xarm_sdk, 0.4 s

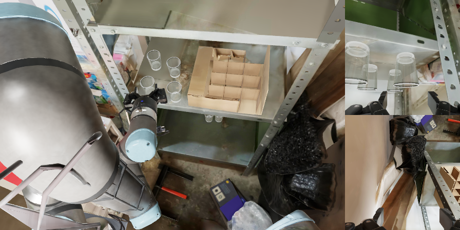R 376 -370 425, 50 0 -87, 0 100 0, 87. L 506 254 100, 86 28 -43, -31 95 1, 68. Camera 72 -1 751, 46 19 -87, 20 -97 -11
right.set_servo_cartesian([376.2, -369.7, 425.2, 179.9, 29.9, 179.8])
right.set_gripper_position(844)
left.set_servo_cartesian([506.4, 254.3, 99.7, 179.2, 64.6, -162.8])
left.set_gripper_position(655)

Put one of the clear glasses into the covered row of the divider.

right.set_gripper_position(850)
left.set_servo_cartesian([515.2, 258.0, 95.7, 178.9, 64.6, -163.0])
left.set_gripper_position(661)
